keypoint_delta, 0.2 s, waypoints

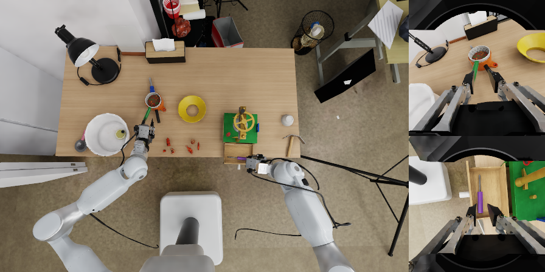R 226 1051 8, -33 93 18, 14 -14 98, 27. L -289 1022 218, 1 53 85, 98 18 -12, 33. Camera 1127, 0 99 13, 100 0 0

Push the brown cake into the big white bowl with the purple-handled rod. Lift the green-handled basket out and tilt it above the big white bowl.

R500500500501500504499501495 L470500502533492494525501505
